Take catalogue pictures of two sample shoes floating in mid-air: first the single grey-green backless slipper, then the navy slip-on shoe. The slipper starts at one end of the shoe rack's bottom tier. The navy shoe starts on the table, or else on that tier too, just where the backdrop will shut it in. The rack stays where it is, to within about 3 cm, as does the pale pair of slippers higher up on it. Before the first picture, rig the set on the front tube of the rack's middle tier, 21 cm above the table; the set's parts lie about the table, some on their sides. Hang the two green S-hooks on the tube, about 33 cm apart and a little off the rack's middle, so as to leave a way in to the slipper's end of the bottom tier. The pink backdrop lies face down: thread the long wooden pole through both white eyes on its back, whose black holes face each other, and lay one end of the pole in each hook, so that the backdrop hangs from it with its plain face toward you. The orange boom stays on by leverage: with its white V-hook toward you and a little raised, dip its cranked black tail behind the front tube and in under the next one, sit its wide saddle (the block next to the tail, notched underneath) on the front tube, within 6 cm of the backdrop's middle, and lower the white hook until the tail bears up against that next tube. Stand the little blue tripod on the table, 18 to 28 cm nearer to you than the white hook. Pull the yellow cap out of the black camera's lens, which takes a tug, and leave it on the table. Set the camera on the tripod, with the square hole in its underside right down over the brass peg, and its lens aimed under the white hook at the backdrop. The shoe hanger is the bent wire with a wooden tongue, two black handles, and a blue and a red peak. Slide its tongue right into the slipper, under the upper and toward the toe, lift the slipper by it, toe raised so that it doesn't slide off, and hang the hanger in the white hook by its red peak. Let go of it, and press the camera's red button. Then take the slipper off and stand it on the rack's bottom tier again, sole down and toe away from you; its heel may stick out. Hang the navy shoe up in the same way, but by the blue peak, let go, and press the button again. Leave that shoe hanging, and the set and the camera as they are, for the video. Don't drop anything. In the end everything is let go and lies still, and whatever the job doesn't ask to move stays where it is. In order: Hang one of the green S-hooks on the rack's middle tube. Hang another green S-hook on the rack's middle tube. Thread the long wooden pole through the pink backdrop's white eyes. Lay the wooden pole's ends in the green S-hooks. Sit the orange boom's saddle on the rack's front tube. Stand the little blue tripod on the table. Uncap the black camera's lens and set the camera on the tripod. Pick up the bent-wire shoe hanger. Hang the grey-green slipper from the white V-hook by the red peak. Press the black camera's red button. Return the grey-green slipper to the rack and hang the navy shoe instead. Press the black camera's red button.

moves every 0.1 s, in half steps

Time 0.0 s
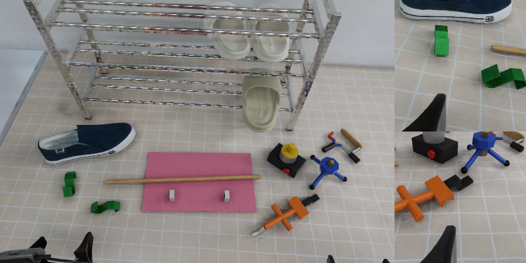C554 R579662285511541591599494491100 L428665299503543590599485503100

L477494533487490511460
L472494539485490512460
L449480576478484520460
L462476562488490517475
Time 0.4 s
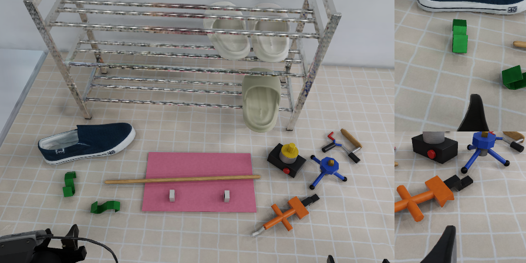C554 R579662285511541591599494491100 L423666305493554584599493512048

L476480543497496510488
L492486517
L497494506
L487506529492500505500
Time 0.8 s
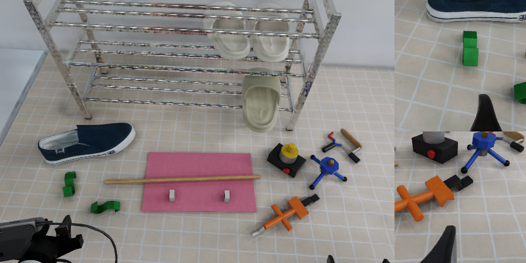C554 R579662285511541591599494491100 L420665309490555583599497513041

L477518555484498506500
L471530571482498504500
L470540578482500502500
L475546567486502499500
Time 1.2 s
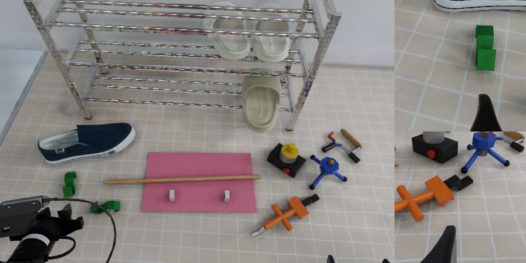C554 R579662285511541591599494491100 L416672318488565575599501516041

L480546556488504497500
L488536539492504497500
L493526529496504496500
L496512517
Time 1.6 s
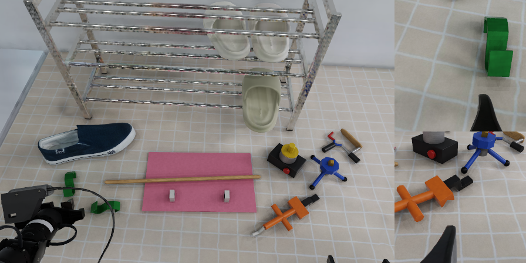C554 R579662285511541591599494491100 L414679324490570571599500514041

L497502512
L499498508
L499496506
L499498506
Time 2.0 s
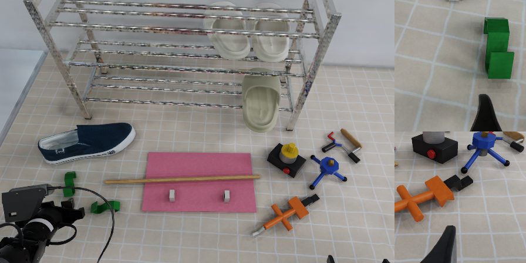C554 R579662285511541591599494491100 L414680324491570571599500514041

L499498506
L498498504
hold
hold
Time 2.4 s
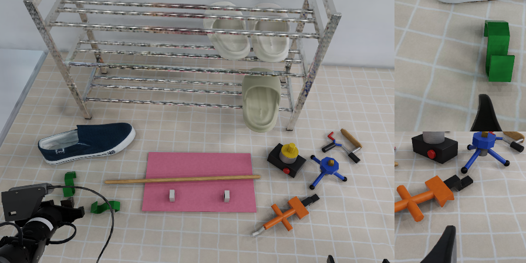C554 R579662285511541591599494491100 L413680325491570571599500513041

hold
hold
L500504504
L499508510
L496522524498500500500
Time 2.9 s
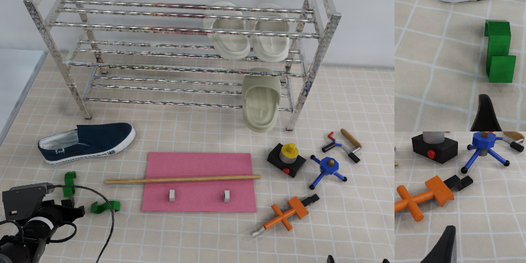C554 R579662285511541591599494491100 L413681326491570571599499514041

L496528535
L497522528
L497520526
L498520524
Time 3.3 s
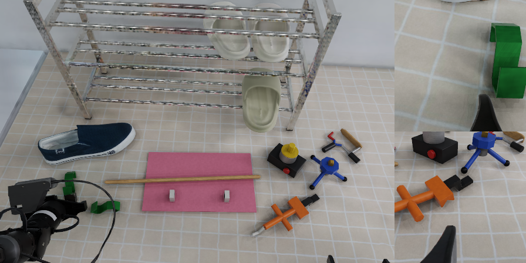C554 R579662285511541591599494491100 L412685330491571570599499514041

L500518522
L500514518
L500512516
L499512514
